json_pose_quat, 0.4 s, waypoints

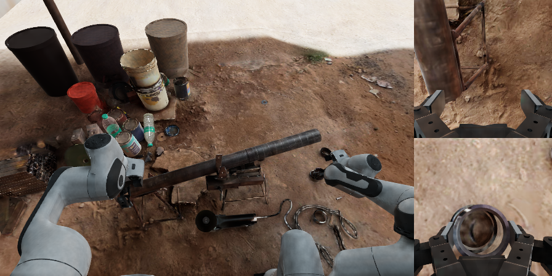R 478 -637 44, 40 16 -90, 23 -97 -7, 58. L 335 274 306, 0 2 -100, -100 0 0, 85. Camera -70 -4 1098, 63 -4 -77, -10 -100 -3
{"right": {"position": [0.478, -0.637, 0.044], "rotation": [0.058, -0.970, -0.105, -0.213], "gripper": 0.058}, "left": {"position": [0.335, 0.274, 0.306], "rotation": [0.005, -0.708, 0.706, 0.006], "gripper": 0.085}}

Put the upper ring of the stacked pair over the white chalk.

{"right": {"position": [0.475, -0.638, 0.051], "rotation": [0.058, -0.970, -0.105, -0.212], "gripper": 0.018}}
